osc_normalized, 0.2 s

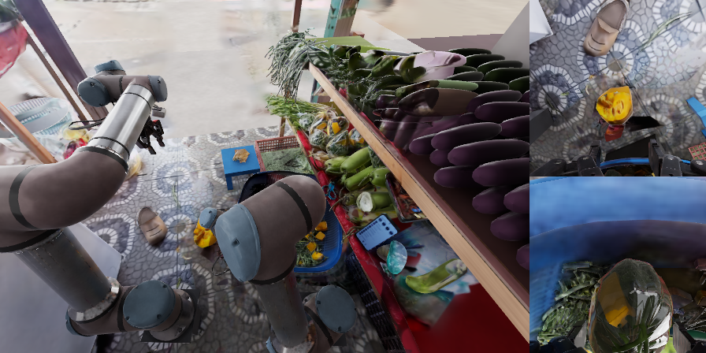R 327 -44 225, 16 -65 -74, 97 24 0, 88. L 533 387 551, -19 -25 -95, 95 -28 -12, 52. Camera -111 -40 1163, 64 -1 -77, 2 -100 3

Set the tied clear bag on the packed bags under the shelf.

[0.011, -0.049, -0.058, 0.000, 0.000, 0.000, -1.00, 0.000, 0.000, 0.000, 0.000, 0.000, 0.000, -0.20]
